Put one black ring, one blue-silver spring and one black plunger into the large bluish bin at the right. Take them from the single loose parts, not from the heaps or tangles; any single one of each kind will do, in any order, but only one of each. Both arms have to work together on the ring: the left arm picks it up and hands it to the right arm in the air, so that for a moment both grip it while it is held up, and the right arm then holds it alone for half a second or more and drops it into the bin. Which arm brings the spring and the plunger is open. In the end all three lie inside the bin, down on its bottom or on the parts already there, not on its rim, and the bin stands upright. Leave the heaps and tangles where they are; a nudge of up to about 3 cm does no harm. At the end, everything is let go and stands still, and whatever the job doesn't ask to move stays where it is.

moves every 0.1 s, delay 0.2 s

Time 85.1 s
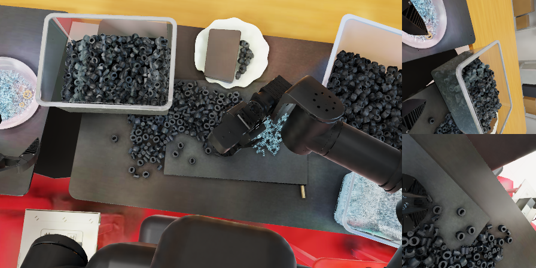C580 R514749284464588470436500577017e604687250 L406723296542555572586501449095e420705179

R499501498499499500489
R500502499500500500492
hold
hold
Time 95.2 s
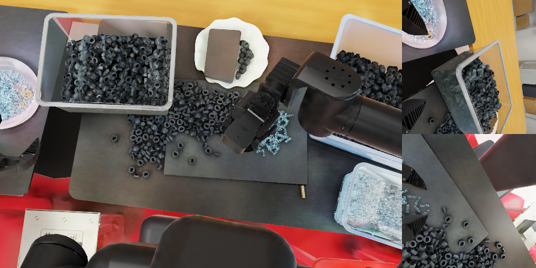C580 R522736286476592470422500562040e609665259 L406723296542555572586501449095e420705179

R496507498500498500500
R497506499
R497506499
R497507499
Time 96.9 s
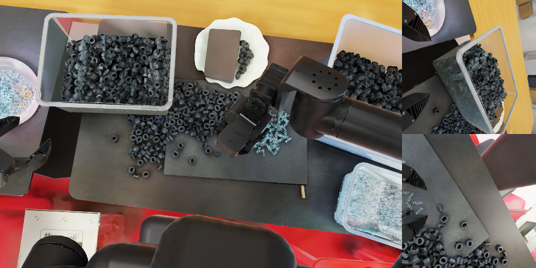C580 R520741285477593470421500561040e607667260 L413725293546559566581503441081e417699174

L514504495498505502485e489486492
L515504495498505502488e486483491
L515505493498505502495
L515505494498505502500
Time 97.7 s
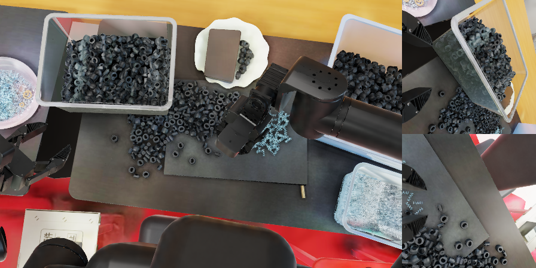C580 R520741285477593470421500561040e607667260 L424728289550565557573504432067e411692171

L515505493498505502488
L515504494498505502500
L515504495498505502500
L515504495498505502500
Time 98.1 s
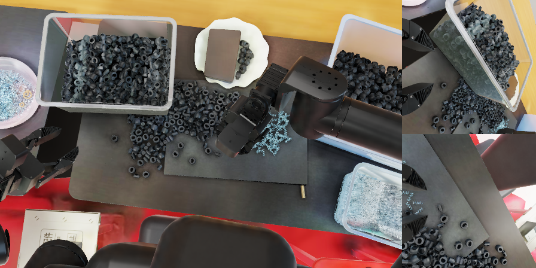C580 R520741285477593470421500561040e607667260 L429729287552568552568505427052e408688170

L513504495498504502500
L513504495498504502493
L514504494498505502493
L515504494498505502494e489491502
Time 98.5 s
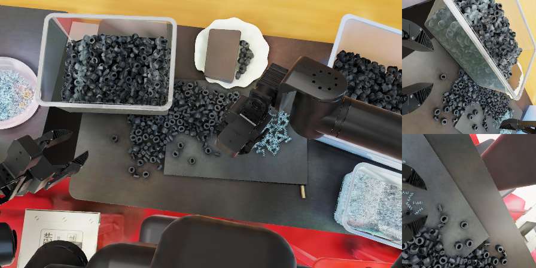C580 R520741285477593470421500561040e607667260 L434731285553570548563505423051e405686171

L515504494498504502500
L515505493498505502500
L515504494498505502500
L513504495498504502500
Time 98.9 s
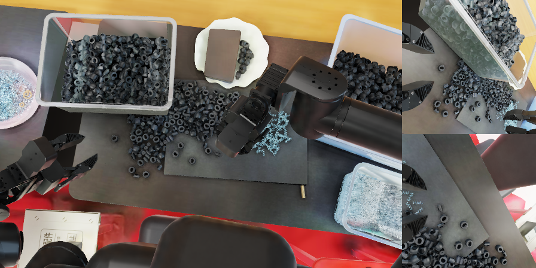C580 R520741285477593470421500561040e607667260 L439732283553573543559505419045e402684172

L513503495498505502500
L514504494498505502500
L515504494498505502500
L515504494498505502500
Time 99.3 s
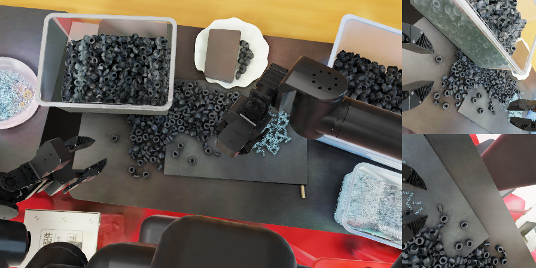C580 R520741285477593470421500561040e607667260 L445734280554576537553505415045e398683174

L514504494498505502500
L515504494498505502500
L514503495499504502500
L514502496499504502500
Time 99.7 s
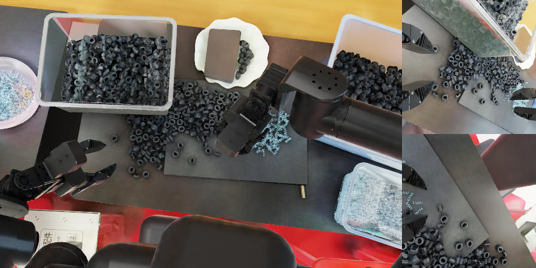C580 R520741285477593470421500561040e607667260 L450736278553578531547503412045e394682178

L514503495498505502500
L514503496498505502500
L514503496499505502500
L515503496499505502500
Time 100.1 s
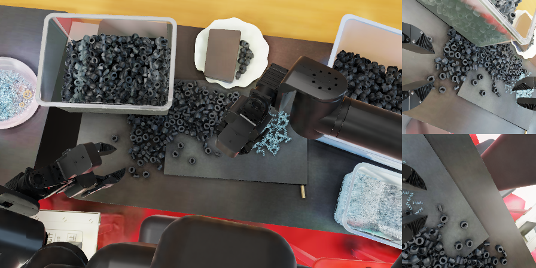C580 R520741285477593470421500561040e607667260 L455737276553581526542503409045e390682184

L514503495498504501500
L513502496499504501500
L509501497499503501500
L508501497499503501500
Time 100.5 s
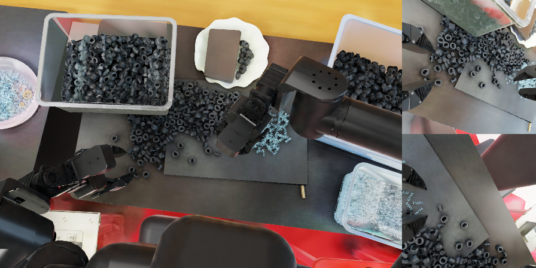C580 R520741285477593470421500561040e607667260 L460739274552583522536502407045e387682190

L508501498499503501500
L509501497499503501500
L509501498
L508501497500502501500
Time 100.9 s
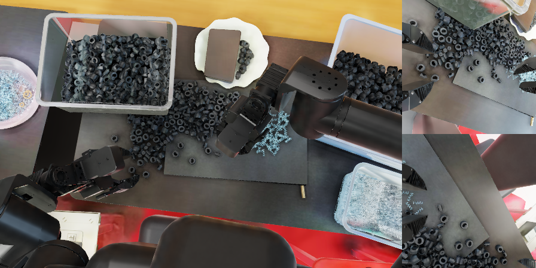C580 R520741285477593470421500561040e607667260 L463739273551584519533501405045e385683195

L507501497499503501500
L506501498
L506501499500502500500
L505501498499502501500
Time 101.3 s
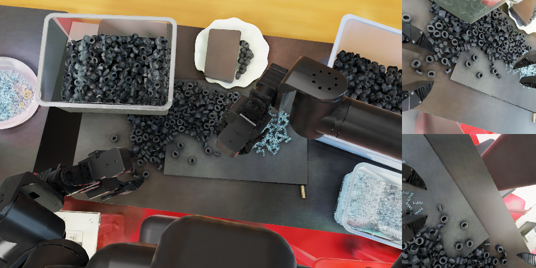C580 R520741285477593470421500561040e607667260 L466740272551585517530501405045e384683199

L505501498e496499512
L505500499
L504500499500502500500
L504500498
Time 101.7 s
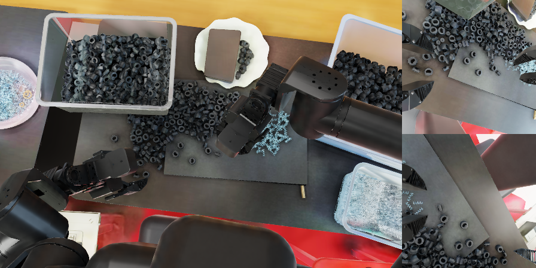C580 R520741285477593470421500561040e607667260 L467741271550585515529500404045e383684203

L504501499499502501500
L504501498
L505500500
L505500498500501500500
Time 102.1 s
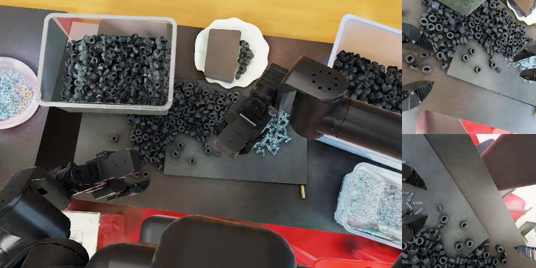C580 R520741285477593470421500561040e607667260 L469741270550586513526500404045e383684206

L504500498500502501500
L503501499
L503500500
hold
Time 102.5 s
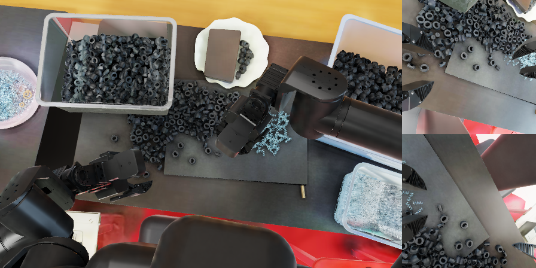C580 R520741285477593470421500561040e607667260 L470741270549586512525500403045e383685209

hold
hold
hold
L500505499500500500480
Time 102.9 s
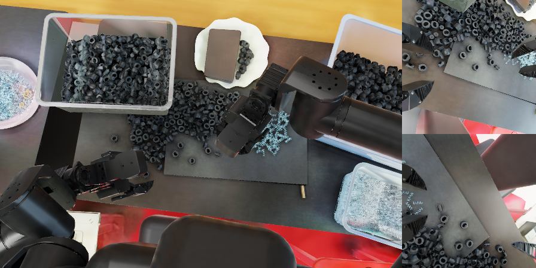C580 R520741285477593470421500561040e607667260 L470741270549586512525500403045e383685209

L500510499500500500480
R501506500499499501472 L499514499499500500484
R501512501498499502472 L499515499499500500494
R502511501498500501478 L499510499
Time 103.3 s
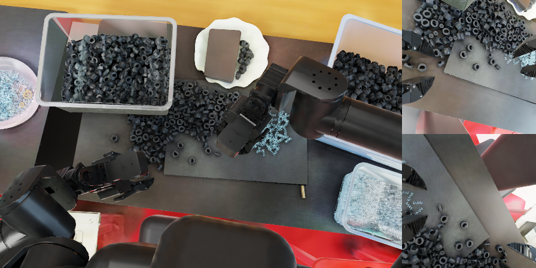C580 R520742285476592469420500560035e606668260 L471744270549586512525500403027e383685209

R501510501498500500492 L499509498
R500512501498500501500 L499510500
R501510501 L499509499
R502507501 L499506499
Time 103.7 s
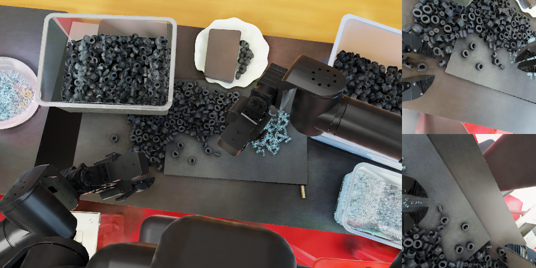C580 R520746285475591467420500560013e605670260 L471748269549586512525500403026e383685208

R500505501 L499505500
R500506500 L499505500
R501506500 L499505500
R501503500 L499503500
